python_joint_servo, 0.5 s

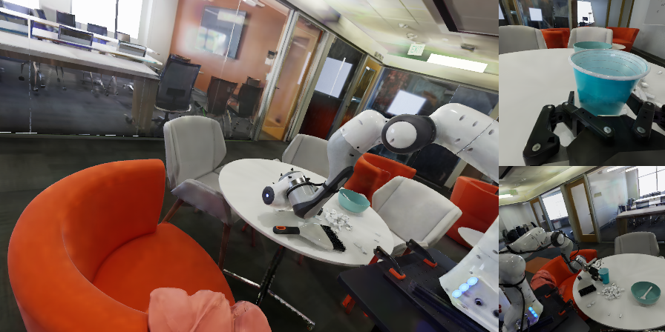R joints 21 75 -1 -79 -71 97 -27, 595 -36 51, 12 -97 -22, -99 -13 1, 88. Camera -75 892 558, 75 -56 -37, -48 -83 30
arm.servo_j([0.369, 1.312, -0.012, -1.383, -1.239, 1.686, -0.466])
arm.gripper.move(0.088)

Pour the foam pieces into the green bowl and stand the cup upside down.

arm.servo_j([0.368, 1.300, -0.011, -1.395, -1.239, 1.681, -0.465])
